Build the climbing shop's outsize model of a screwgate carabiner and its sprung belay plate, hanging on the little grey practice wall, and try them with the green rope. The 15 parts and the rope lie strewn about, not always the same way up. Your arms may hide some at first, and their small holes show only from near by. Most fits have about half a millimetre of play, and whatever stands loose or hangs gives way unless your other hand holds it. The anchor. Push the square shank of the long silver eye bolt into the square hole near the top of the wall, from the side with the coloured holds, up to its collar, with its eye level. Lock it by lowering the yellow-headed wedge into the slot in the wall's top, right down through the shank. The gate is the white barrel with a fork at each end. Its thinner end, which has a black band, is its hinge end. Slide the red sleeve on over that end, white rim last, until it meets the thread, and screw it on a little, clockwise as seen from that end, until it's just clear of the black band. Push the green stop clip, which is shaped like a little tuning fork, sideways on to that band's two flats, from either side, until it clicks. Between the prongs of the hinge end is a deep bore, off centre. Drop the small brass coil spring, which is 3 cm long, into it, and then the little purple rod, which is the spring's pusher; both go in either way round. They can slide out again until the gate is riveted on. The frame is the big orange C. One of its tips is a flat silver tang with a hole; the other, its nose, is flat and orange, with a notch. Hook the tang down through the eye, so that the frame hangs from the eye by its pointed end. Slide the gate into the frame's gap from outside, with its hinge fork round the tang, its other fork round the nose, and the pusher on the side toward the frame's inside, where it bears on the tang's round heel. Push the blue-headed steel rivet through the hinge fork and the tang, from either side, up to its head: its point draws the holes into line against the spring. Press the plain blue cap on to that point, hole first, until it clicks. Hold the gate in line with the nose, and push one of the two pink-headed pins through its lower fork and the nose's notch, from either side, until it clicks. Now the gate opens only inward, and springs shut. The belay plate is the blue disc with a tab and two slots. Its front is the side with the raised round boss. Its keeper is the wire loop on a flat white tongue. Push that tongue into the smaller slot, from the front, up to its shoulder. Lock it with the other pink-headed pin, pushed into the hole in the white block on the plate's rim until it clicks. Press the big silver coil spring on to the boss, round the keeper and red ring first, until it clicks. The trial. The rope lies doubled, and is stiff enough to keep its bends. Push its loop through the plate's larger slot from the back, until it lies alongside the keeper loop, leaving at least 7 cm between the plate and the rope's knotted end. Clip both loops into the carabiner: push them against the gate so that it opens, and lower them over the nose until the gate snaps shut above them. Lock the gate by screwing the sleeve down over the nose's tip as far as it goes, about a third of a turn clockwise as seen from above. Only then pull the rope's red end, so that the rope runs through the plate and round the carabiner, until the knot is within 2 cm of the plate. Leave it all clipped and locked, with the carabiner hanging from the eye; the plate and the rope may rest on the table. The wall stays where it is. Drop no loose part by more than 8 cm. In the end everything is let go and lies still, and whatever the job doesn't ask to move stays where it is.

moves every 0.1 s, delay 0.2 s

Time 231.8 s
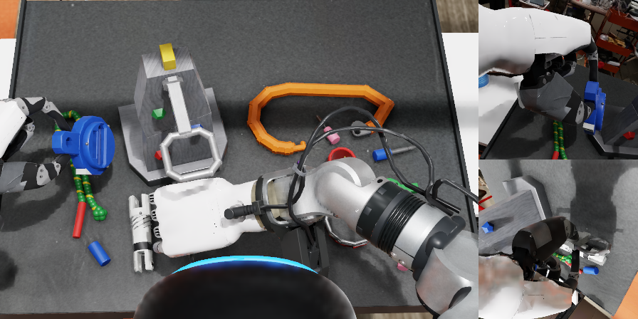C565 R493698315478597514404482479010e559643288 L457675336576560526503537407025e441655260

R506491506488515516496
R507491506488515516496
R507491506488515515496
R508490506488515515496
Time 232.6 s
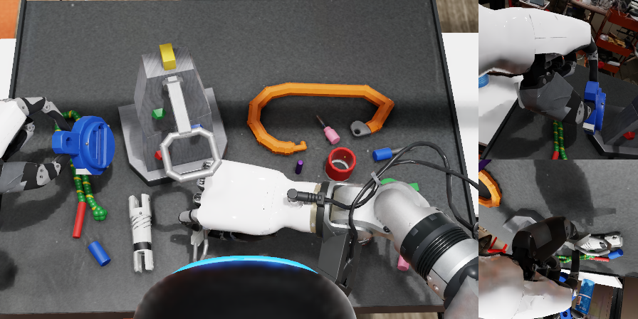C565 R498695316449586499415451520010e565647281 L457675336576560526503537407025e441655260

R509491506487515516496
R509491505488515516496
R510491505488515516496
R509491505488515516496
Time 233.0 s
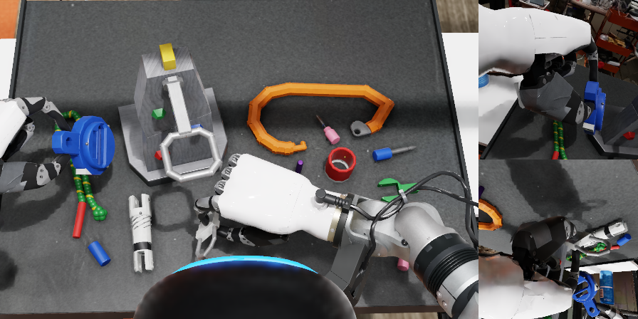C565 R501693317435576497430442542010e567650277 L457675336576560526503537407025e441655260

R510491505488515515496
R509491505488515515496
R509491504488514516496
R505492503492509511496
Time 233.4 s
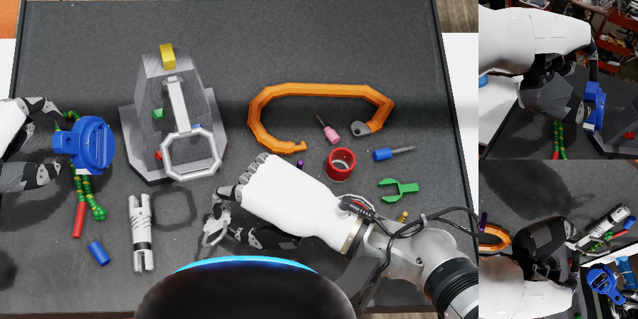C565 R504692318423564499449440562010e568652273 L457675336576560526503537407025e441655260

R505494502492509510496
R506494502491510511496
R506495502492509510496
R506494503492510511496
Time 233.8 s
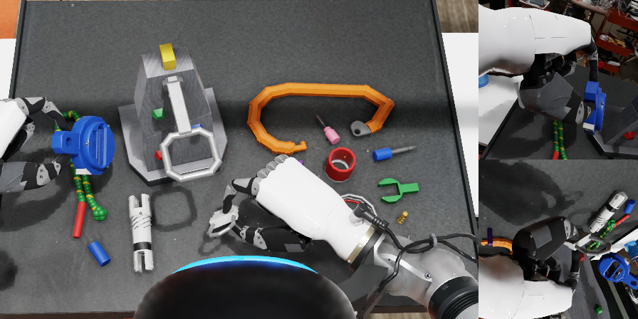C565 R506690319416554502464442573010e569654269 L457675336576560526503537407025e441655260

R506494502491510511496
R505495501492509510496
R502495501496505507496
R500497500498502503496
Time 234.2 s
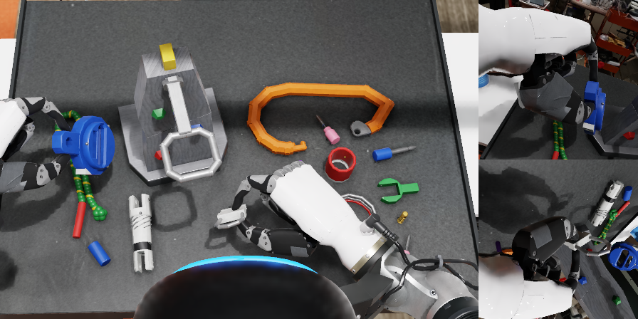C565 R508689320411545507479446582010e569656266 L457675336576560526503537407025e441655260

R500498499
hold
hold
R501500498
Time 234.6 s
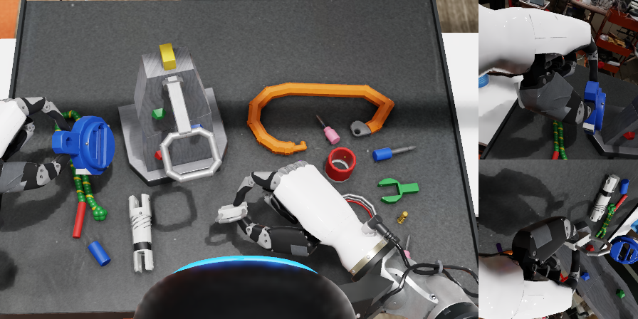C565 R508688320410543508482447583010e569656265 L457675336576560526503537407025e441655260

R501500498
hold
hold
hold
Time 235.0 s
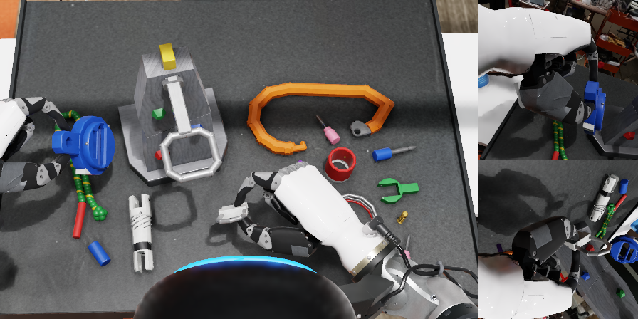C565 R508688320410543508482447583010e569656264 L457675336576560526503537407025e441655260

R503499500496505505496
R506497501492510510496
R508495503489513514496
R507493504489513515496
R507493504489513515496
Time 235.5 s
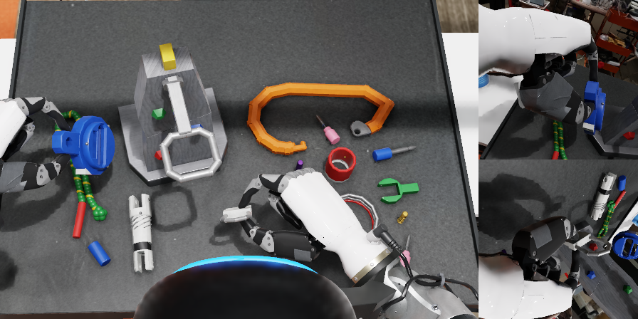C565 R510688320408536513495453588009e570657261 L457675336576560526503537407025e441655260

R507493503488514514496
R507493503488514515496
R506493503488513515496
R507493503489513514496
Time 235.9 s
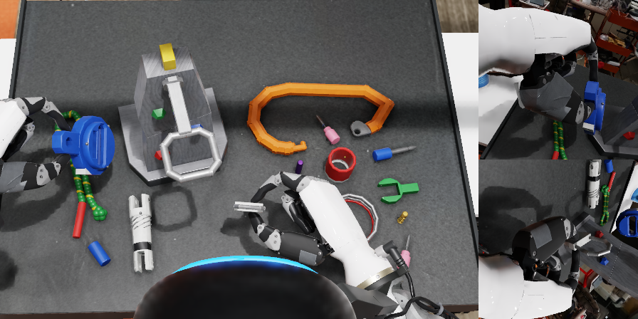C565 R513686321406523525517468593010e570658255 L457675336576560526503537407025e441655260

R506493502489513514496
R504494502490512513496 L500493487499500498490
R504494502491511512496 L499485474499499495490
R503495501492509510496 L499478468500498493490
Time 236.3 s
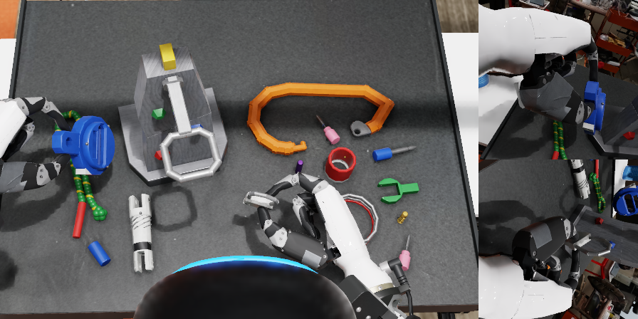C565 R516684322408512538536486592010e570659250 L457675335576560525503536407025e441655257

R503495500492509510496 L508476469502497491490
R502496500492509510496 L516479469502496489490
R502496500493508509496 L521483469501496488490
R502496500493508509496 L525489475502494488490
